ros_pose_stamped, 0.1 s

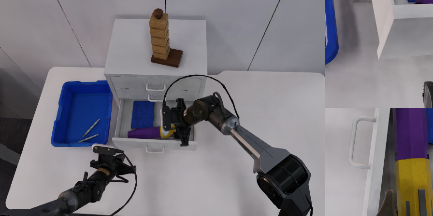R 341 8 206, 8 44 -89, 99 8 13, 57. L 252 196 136, 66 -22 -72, -17 -97 15, 0. Camera 1 7 1014, 46 4 -89, 2 -100 -4
right_pose: {position: {x: 0.3415, y: 0.0079, z: 0.2061}, orientation: {x: -0.648, y: -0.726, z: -0.197, w: 0.120}}
right_gripper: {position: 0.0572}
left_pose: {position: {x: 0.2517, y: 0.1956, z: 0.1360}, orientation: {x: 0.925, y: -0.051, z: 0.362, w: 0.101}}
left_gripper: {position: 0.0000}

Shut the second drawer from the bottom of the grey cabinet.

right_pose: {position: {x: 0.3304, y: -0.0649, z: 0.2253}, orientation: {x: -0.720, y: -0.654, z: -0.202, w: 0.111}}
right_gripper: {position: 0.0584}
left_pose: {position: {x: 0.2543, y: 0.1925, z: 0.1415}, orientation: {x: 0.912, y: -0.069, z: 0.396, w: 0.084}}
